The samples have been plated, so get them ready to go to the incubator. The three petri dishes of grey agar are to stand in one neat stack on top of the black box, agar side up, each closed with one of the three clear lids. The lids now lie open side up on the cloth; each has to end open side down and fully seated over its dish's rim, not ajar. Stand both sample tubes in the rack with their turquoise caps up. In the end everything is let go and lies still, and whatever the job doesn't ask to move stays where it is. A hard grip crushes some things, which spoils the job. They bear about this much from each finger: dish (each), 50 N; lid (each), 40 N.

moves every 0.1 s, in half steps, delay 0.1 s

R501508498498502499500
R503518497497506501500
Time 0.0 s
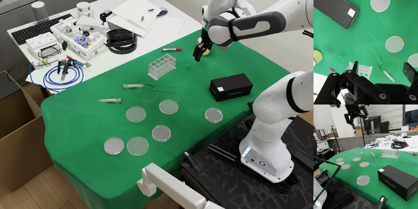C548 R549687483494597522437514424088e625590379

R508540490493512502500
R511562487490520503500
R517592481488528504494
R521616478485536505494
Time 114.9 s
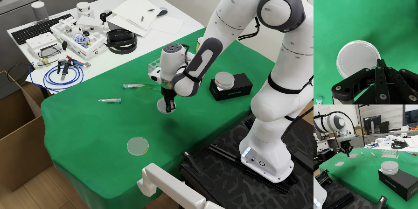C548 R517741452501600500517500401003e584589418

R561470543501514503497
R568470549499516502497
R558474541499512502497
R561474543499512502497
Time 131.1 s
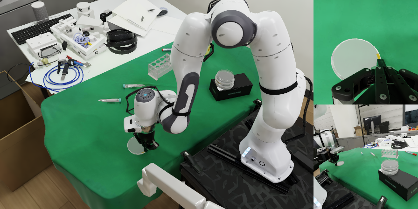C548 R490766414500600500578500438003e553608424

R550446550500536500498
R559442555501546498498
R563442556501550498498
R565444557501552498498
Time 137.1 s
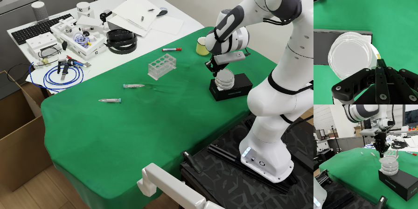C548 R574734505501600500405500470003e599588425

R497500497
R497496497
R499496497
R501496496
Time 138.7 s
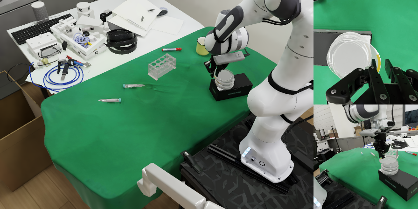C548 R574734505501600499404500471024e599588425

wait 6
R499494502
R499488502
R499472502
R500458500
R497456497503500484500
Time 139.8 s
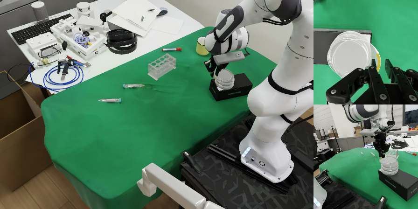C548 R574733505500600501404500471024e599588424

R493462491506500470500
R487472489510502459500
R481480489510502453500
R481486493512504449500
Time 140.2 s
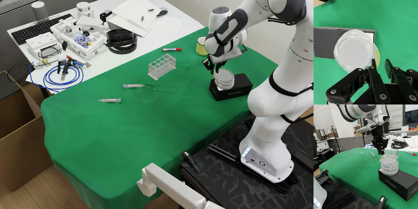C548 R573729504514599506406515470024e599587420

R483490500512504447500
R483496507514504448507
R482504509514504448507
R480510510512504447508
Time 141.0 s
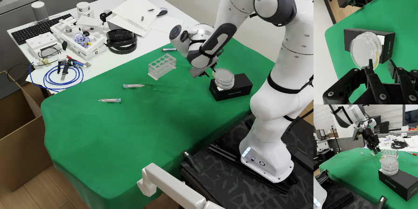C548 R568727501561577521427564477037e587591427

R481524512514504443500
R483526513515504444506
R485530512515506444500
R492530512515506444500
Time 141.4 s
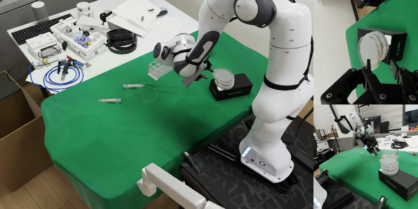C548 R567729501580553527449585485044e574600437

R497528514514506443500
R505526517514506443500
R509522516516506442500
R512520515516504442500
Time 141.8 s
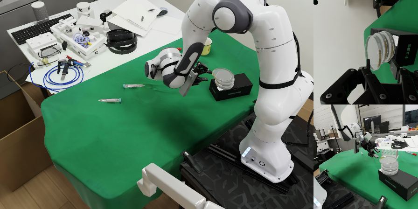C548 R567731502590531530470595491044e562611443

R511518512515504444500
R513516511511504457500
R514514509506506470500
R514508507503506480500
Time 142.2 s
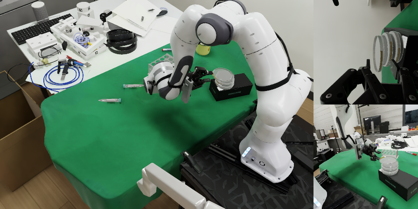C548 R570734504595508532493600499044e552624447

R514502507503506486500
R509498503501506490500
R510498501501504492500
R511500500498504493500
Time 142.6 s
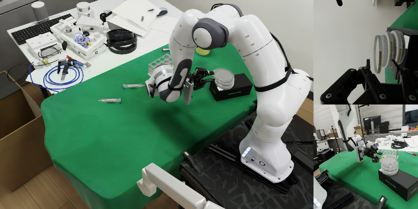C548 R573735506595502531497600501044e551628448

R513502498498504493500
R512502496498504493500
R508504494498504495500
R506504494498504495500
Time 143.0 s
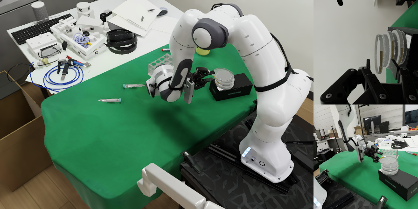C548 R574734506595502531498600501044e551628448

R505502493498504495500
R505502493498504495500
R505502493498504495500
R505502493498504495500
R504502495
R501504496
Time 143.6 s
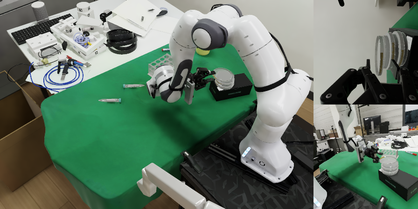C548 R574734506595500530500600501044e550629449

R498502499
hold
hold
hold
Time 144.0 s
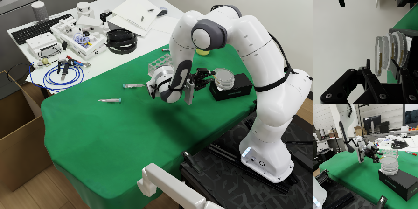C548 R574735506596500529500600501044e550630449

hold
hold
hold
hold
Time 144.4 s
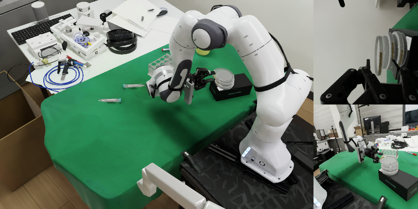C548 R574735506596500529500600500044e551630449

hold
R501500496500500500460
R501500496500500500460
R501500496500500500460
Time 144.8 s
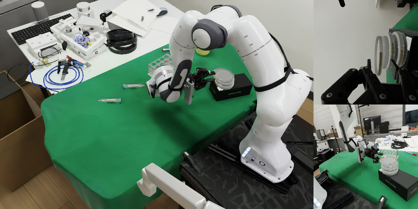C548 R574735506596500529500600500036e551630449

R501500496500500500469
R501500496500500500479
R501500496500500500489
R501500498500500500493
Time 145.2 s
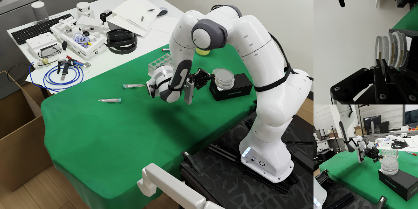C548 R574735506596500529500600500008e551630449

R501500498500500500493
R501500498500500500493
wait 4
R500490500
R500480500
R500454500
R500428500
R500414500486500497493
R500408500474500495493
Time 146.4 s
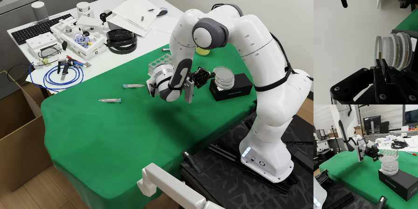C548 R574731506596499529502600499008e551628448

R503426499445500487493
R503444497421500478493
R505466498395500472493
R507482498380500466493
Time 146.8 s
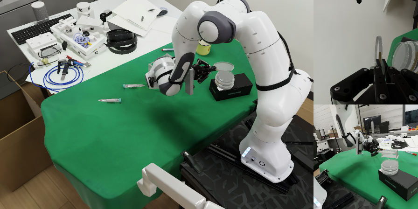C548 R573721505596499529512593464008e555621446

R508490503373500464493
R509490505369500462493
R506490508369498462493
R505490510367498462493
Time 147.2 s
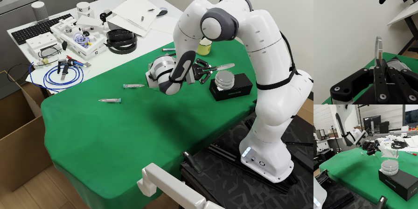C548 R574721504596500528523554419008e556620447

R502488513367496462493
R501488515368496460493
R500490517370494461493
R500490519370494461493
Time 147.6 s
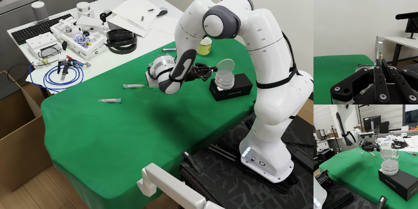C548 R574720503596500527526475407008e558619449

R501492522368494460493
R501494522368494460493
R501496522368494460493
R502498520368494460493
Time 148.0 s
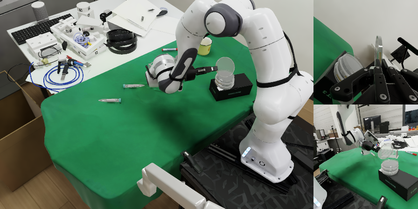C548 R574719503596500527517422440008e560619450

R500498519389494465493
R500500519410494473493
R499500521445494483493
R499500521472494490493
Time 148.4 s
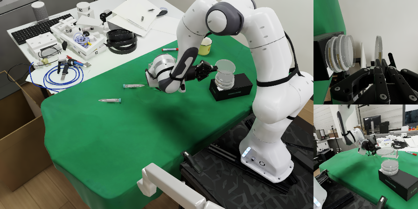C548 R574720503596501527502400495008e561620452

R499498521487496493493
R499498521495496496493
R499498521
R499498521
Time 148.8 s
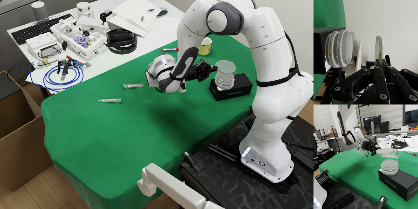C548 R574719503596501527501400500008e561620452

R500500517
R498500512
R497502508
R497502503
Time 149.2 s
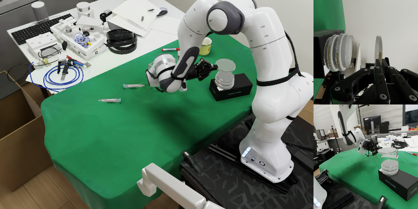C548 R575719505596500529500400500008e562620453

hold
hold
hold
hold
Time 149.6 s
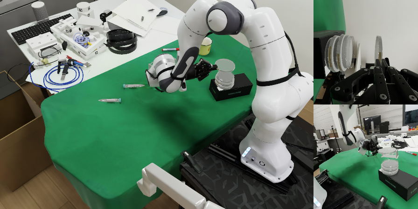C548 R574720506596500529500400500008e562620453

hold
R504504499499500504493
R510508501499500510493
R523524506494500523493
R535534510491500533493
R538528507491498533493
R537522504492498529493
R530518500493496525493
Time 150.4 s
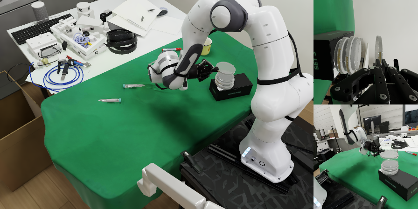C548 R577725508596512527511401504008e566618455

R523518495495496521493
R519516494496494518493
R513516494497494514493
R508516494499496510493
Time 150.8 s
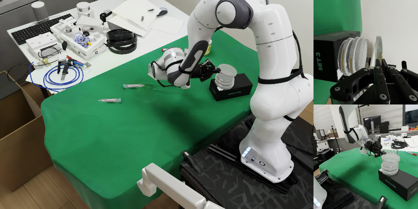C548 R580728508594519527518402506008e570615454

R506518494499496508493
R505516493499496508493
R504516495499496508493
R504518495500498506493
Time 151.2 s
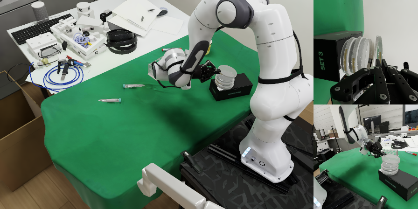C548 R580729508594521527520402507008e570615454

R506516496500498506493
R506514496500498506493
R506514496500498506493
R505512498502498507493
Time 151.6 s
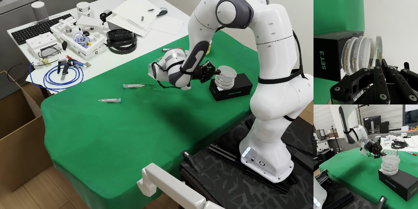C548 R580729508594521528520402507008e570615454

R505512498502498507493
R505512498502498507493
R506508496
R506502496
R505498498
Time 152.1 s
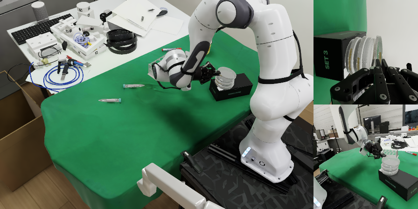C548 R581732508593523528522403508008e570615454

R502494501
R502492501
R500494500
hold
